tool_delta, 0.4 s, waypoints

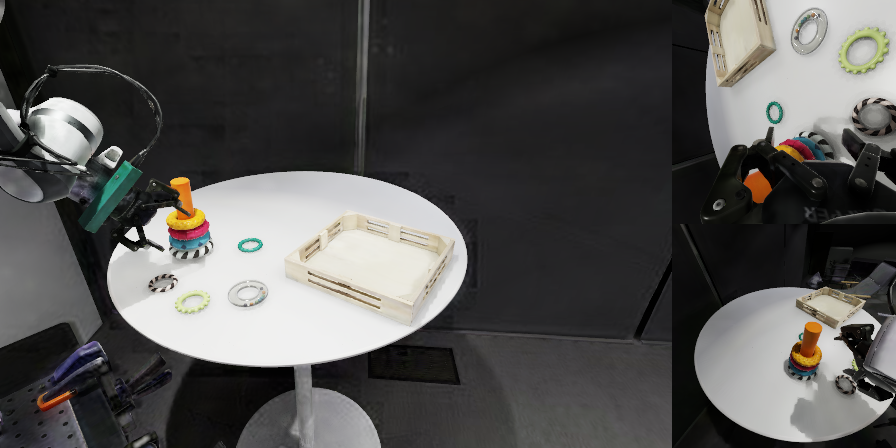R -344 415 712, 62 73 27, -57 67 -47, 88. Camera 520, 0 48 88, 100 0 0

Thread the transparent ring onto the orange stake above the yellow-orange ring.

R590474543437511515499
